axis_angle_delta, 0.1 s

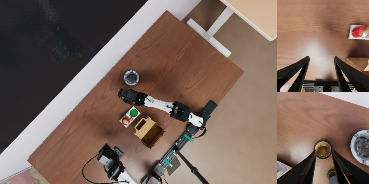R 534 -44 64, 50 19 -84, 36 -93 1, 40. L 328 283 183, 24 0 -97, -1 -100 -1, 60. Camera 358 -5 1345, 10 -9 -99, -75 -66 -1

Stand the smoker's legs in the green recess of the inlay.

right position: 0.3 0.2 -0.3; rotation: -0.11 0.99 0.01 0.3; gripper: 3.9
left position: 0.0 0.0 0.0; rotation: -0.27 0.76 0.59 0.1
